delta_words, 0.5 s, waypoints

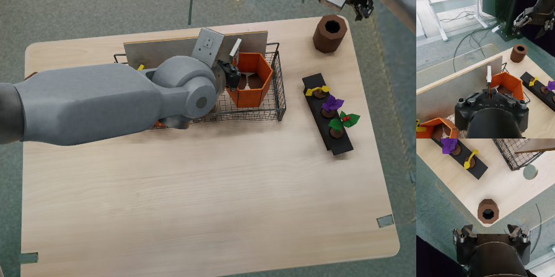R 287 946 629, 12 97 21, -85 -1 53, 84. L 45 918 478, 29 79 55, 90 -2 -44, 5. Camera 1077, 0 94 33, 100 0 0

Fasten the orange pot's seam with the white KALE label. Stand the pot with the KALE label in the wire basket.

R down 25 near 6 cw 2 open 1 L right 1 down 22 away 1 tipaway 0 close 5
